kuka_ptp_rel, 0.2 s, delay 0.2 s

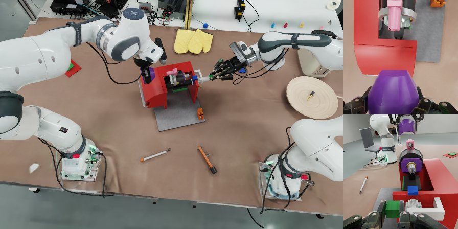R joints -56 51 82 -133 24 138 -106, 390 -136 232, -38 83 -40, 92 40 -5, 22. L joints -20 -22 -27 -135 -10 118 28, 304 192 303, 3 0 -100, -93 -38 -3, 66. Camera -283 28 1110, 44 3 -90, 9 -100 1

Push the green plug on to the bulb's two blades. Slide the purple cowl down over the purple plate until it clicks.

R: PTP_REL {A1 2.25, A2 2.04, A3 -0.31, A4 1.25, A5 0.61, A6 1.12, A7 0.05}
R: GRIP(0.1)
L: PTP_REL {A1 -0.17, A2 0.02, A3 0.04, A4 -0.02, A5 0.28, A6 0.12, A7 -0.15}
L: GRIP(25.7)
